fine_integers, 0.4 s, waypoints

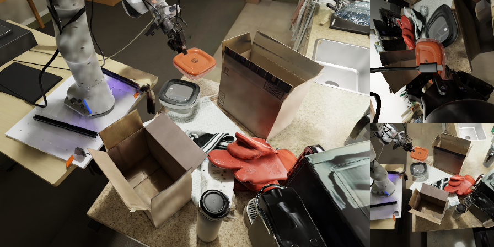R 262 347 186, 66 -32 -68, -61 29 -74, 31. Camera 652 -551 845, -25 59 -77, 92 39 0
26234,34705,18587,-13600,21498,-9541,3073

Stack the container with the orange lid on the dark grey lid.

27144,30929,19393,-7336,25649,-11722,38
